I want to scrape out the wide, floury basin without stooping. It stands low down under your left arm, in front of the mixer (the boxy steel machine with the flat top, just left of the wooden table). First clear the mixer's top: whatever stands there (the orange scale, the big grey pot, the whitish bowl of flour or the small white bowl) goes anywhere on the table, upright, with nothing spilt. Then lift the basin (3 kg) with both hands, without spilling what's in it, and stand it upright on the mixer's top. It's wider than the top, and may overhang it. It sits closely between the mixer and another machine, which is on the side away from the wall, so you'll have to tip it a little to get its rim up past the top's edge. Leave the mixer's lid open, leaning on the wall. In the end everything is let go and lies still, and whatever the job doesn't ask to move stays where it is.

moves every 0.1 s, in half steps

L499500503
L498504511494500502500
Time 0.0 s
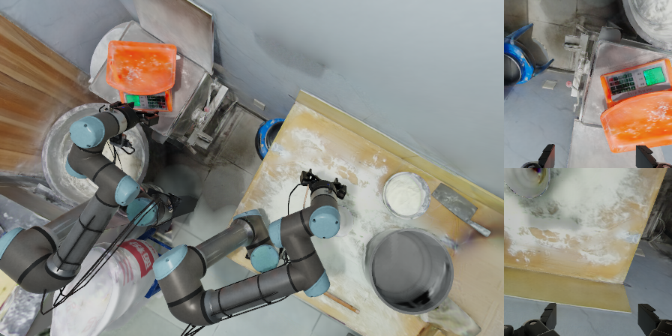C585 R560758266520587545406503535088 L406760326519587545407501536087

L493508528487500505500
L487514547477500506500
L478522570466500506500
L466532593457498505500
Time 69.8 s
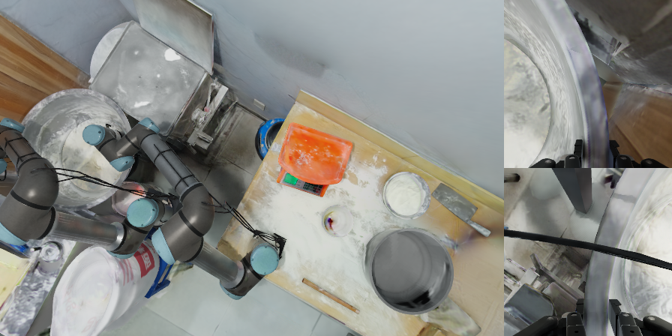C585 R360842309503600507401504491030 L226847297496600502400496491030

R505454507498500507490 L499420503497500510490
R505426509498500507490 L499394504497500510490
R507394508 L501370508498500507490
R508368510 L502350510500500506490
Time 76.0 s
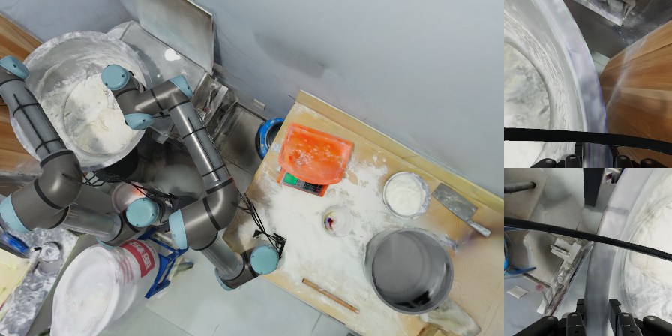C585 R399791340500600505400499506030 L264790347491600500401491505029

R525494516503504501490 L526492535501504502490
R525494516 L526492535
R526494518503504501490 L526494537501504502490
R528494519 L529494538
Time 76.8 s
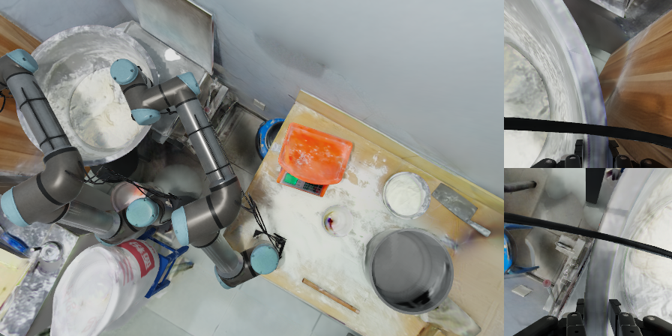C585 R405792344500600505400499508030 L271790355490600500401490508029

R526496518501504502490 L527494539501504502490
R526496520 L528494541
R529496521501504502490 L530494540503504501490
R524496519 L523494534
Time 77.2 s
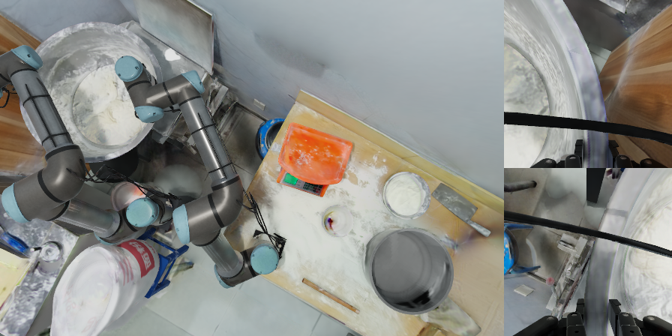C585 R408792346499600505401499510030 L274790360490600500401490510029

R524496519 L526494535502504499490
R524498519500504500490 L526492535
R526498520 L527492539501504502490
R528496519500504500490 L530492540
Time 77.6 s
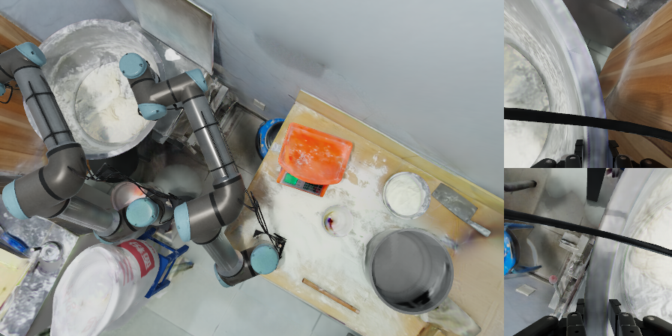C585 R411792348499600504401499511030 L277790363491600500401491511029

R529496521 L530494542501504502490
R524496519500504500490 L526494535
R524496519 L526494535
R524496519501504502490 L526494535501504502490
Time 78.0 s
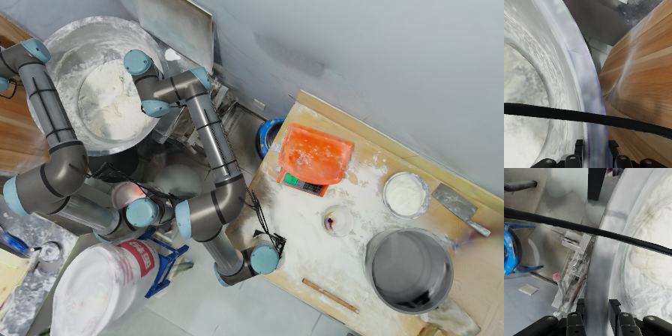C585 R414792351500600504401499513030 L281790368490600500401490513029

R526498518 L526494537
R528498519501504502490 L530492540501504502490
R529498521 L530494540
R524498519 L526494535501504502490
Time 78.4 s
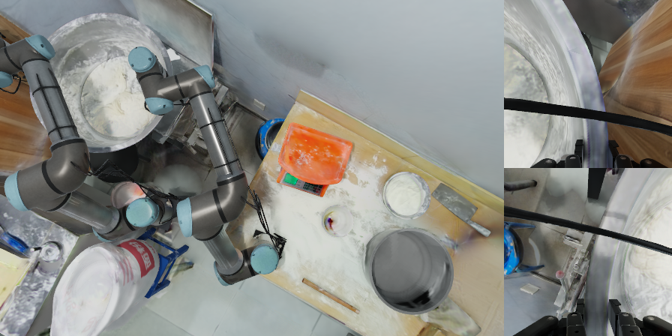C585 R417792353499600504401499514030 L284790372490599500402490514029

R524498519500504500490 L526494535
R524498519 L526494535503504501490
R526496518500504500490 L526492537
R526496520 L529492538502504499490
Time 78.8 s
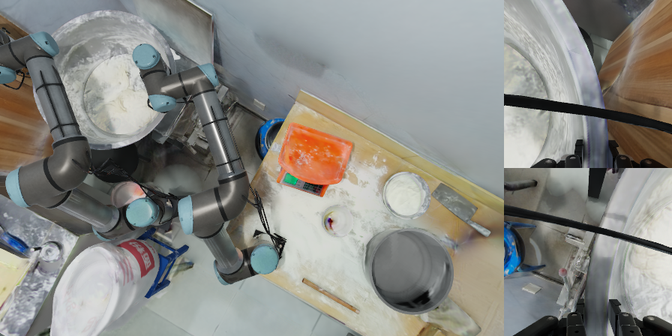C585 R420792355499600504401499516030 L287790376490599500402490516029

R529496521502504499490 L530492540
R524496519 L526494535500504500490
R526498518500504500490 L526494535
R524500519 L526496535
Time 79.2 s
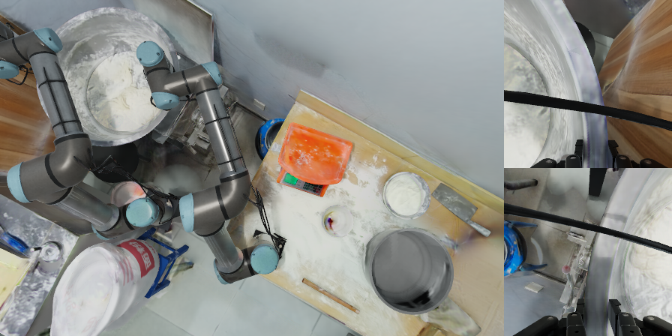C585 R423793357499600504401499517030 L291790381490600500402490517029

R526500518501504502490 L526496535501504502490
R524500519 L526496535
R523500517 L525496533
R521500516501504502490 L522496530
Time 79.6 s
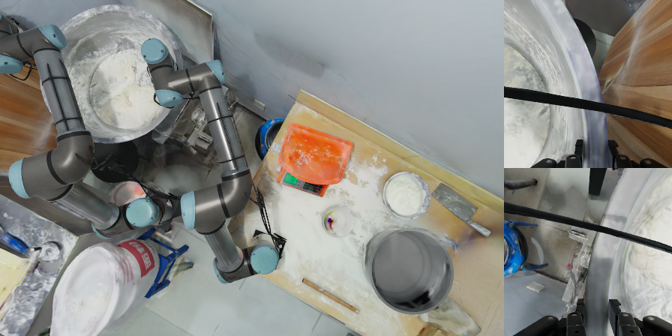C585 R426793359499600504402498518030 L294791384490599500402490519029

R518500515 L520498527501502502490
R515504512 L516502522
R512508510498502501490 L513504519499502503490
R510510509 L510508516
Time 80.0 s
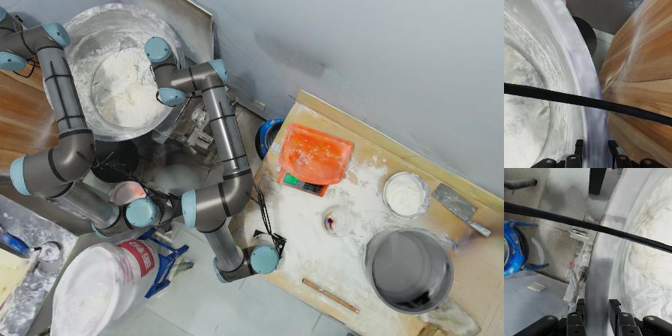C585 R428794361499600503402498520030 L296792387490599500402490519029

R509512507 L507508512497502503490
R506512506496500501490 L506508511
R506512504 L505506509
R506512504 L505506507
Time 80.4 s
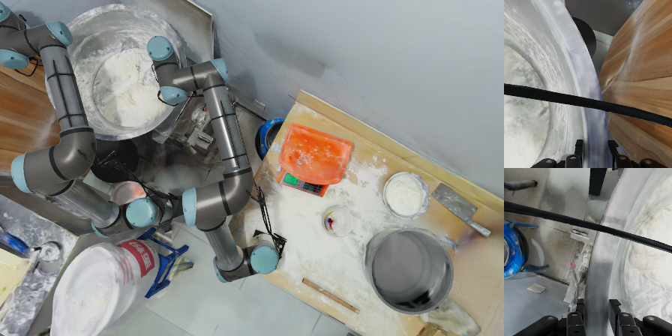C585 R429796361499600502402498520030 L297793388489599498403489520029

R506508504 L505504507498500501490
R505508502498502501490 L505504507
R505508502 L505504507
R503508503 L503502508
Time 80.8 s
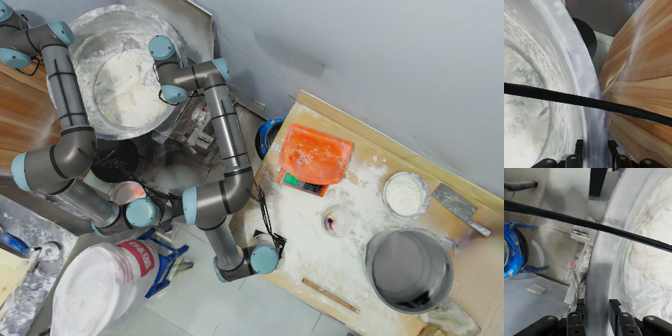C585 R429797362498600501402498520030 L297795389489599497403490520028

R503506503 L502502506
R503506503499500503490 L502502506499500503490
R503506503 L502502506
R503508503 L502502506
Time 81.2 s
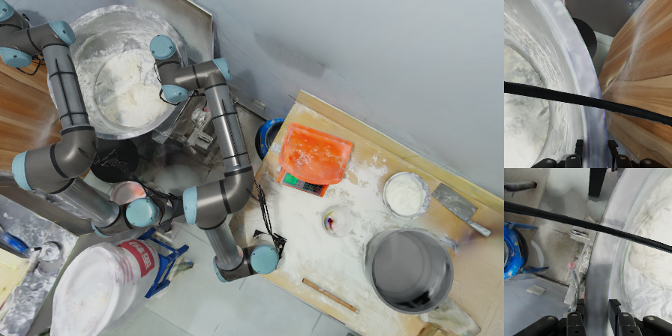C585 R429798362498600501402498520030 L298795389489599497403489520028

R503508501 L502502506
R503508501498500501490 L501502504
R503508501 L501502504
R502508499 L503504503
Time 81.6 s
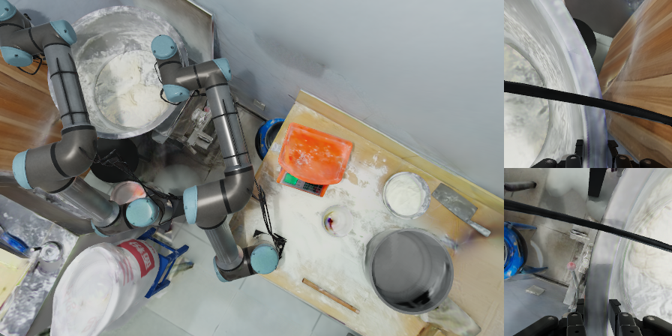C585 R430799363498600501402497520030 L298796390488599497403489521028

R504508501 L503504503498500501490
R503506501 L503504501
R503506501 L503504501
R503506501 L503504501
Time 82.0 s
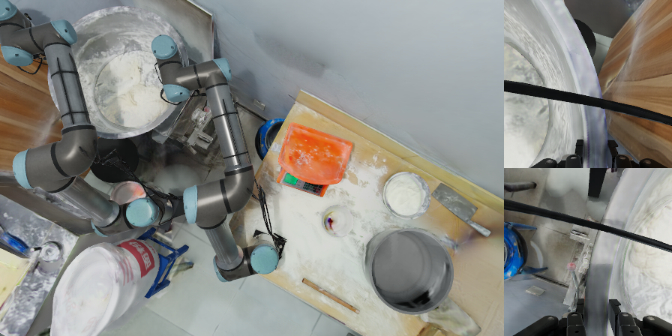C585 R430799363497600500402497520030 L298796390488599496403489520028

R503506501 L503504501
R503506501 L503504501
R503506501 L503504501
R503506501 L503504501
R503506501 L503504501
R503506501 L503504501
R503506501498500501528 L503504501500500500528
R503504501498500501528 L503502501500500500528
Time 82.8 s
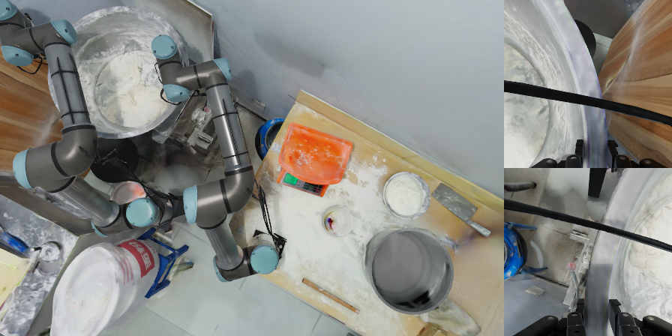C585 R430799363497600500402497520030 L298796390487599496403489520028

R503504501498500501528 L503502501500500500528
R503504501498500501528 L503502501500500500528
R502502499498502501528 L502500499500500500521
R502498499498500501513 L500498500500500500506
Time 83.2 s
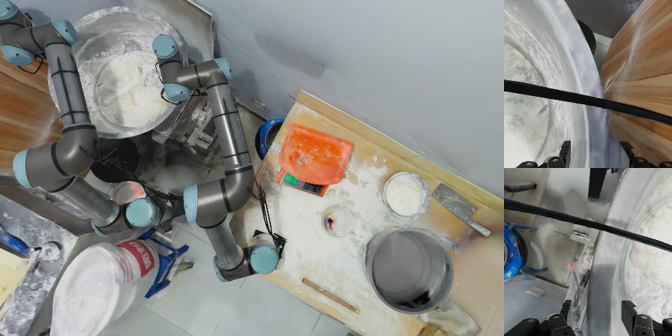C585 R430800363497600500402497520057 L298796390487599496403488521056

R501460497 L501460497
R502422495 L502422495
R512396474 L513392476
R522380454 L525376457
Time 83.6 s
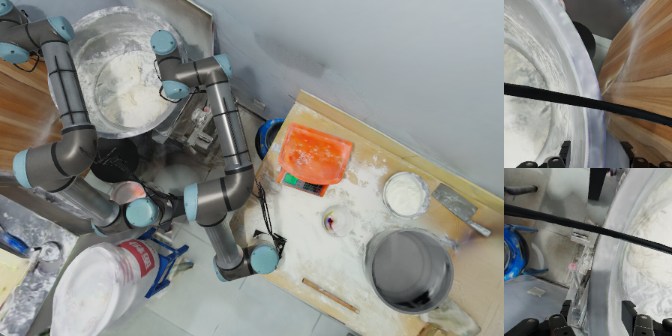C585 R431793362497600499402497520057 L299790389487599495403489521056

R529376434 L534372436
R534372419 L542368423
R529400434 L532398437
R521432452 L524428455
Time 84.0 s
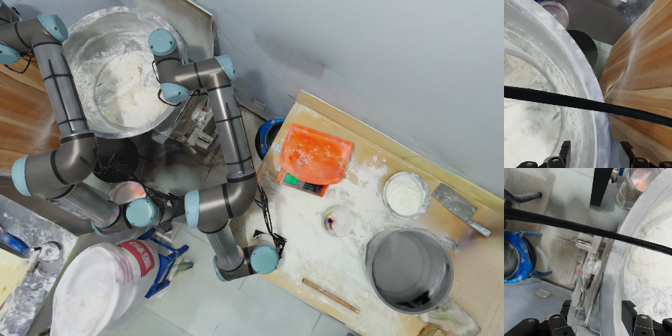C585 R434778354497600499402497520057 L303776382487599495403489521056

R512462470 L513456472
R505480485 L507476485
R504490492 L504484492
R501496496 L501490497
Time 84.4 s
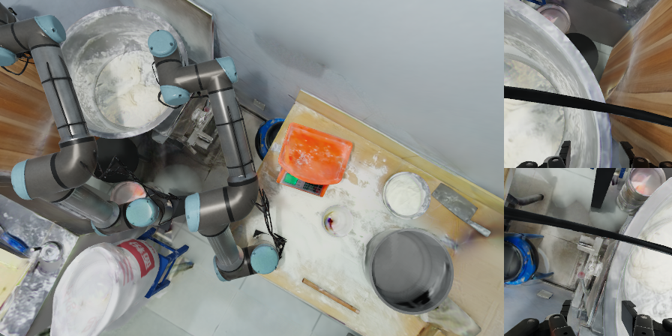C585 R435775352497600499402497520057 L304772379487599496403489521056

hold
hold
hold
L499504503
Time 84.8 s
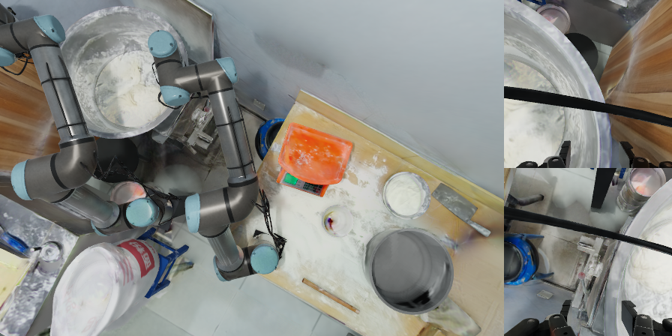C585 R435775351497600499402497520057 L304771379487599496403488521056

L499504503
L498506501
L498506501
L498506501
L500506500
L499504498
hold
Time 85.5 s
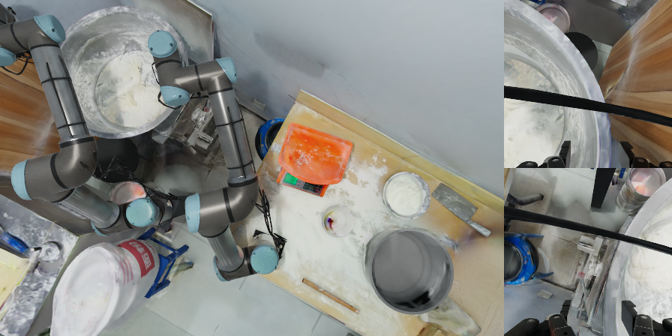C585 R435775351497600499402497520057 L304771379487599496403488521056

hold
hold
hold
hold
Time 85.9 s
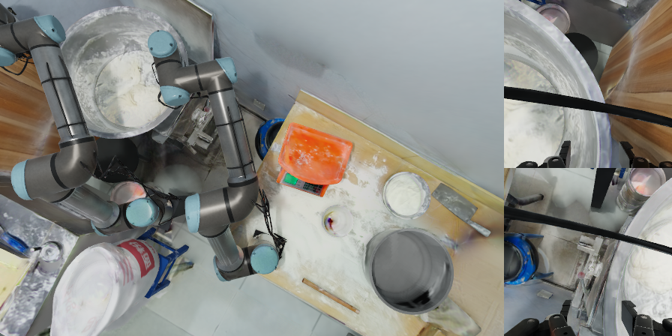C585 R435775351497600499402497520057 L304772379487599496403488521056

hold
hold
hold
hold
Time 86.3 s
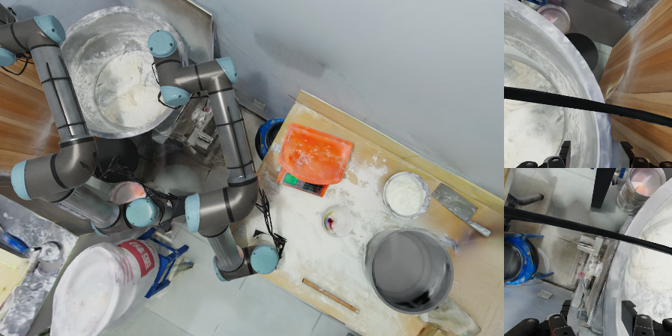C585 R435775351497600499402497520057 L304772379487599496403488521056

hold
hold
hold
hold
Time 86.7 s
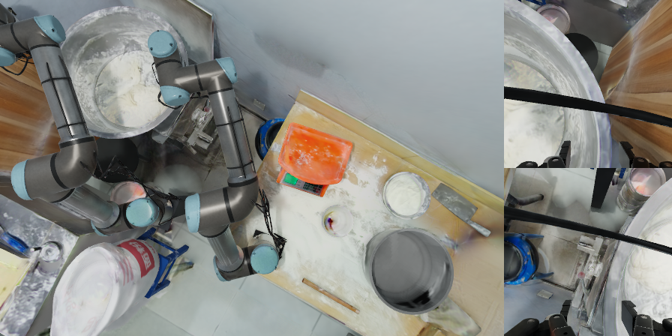C585 R435775351497600499402497520057 L304772379487599496403488521056

done
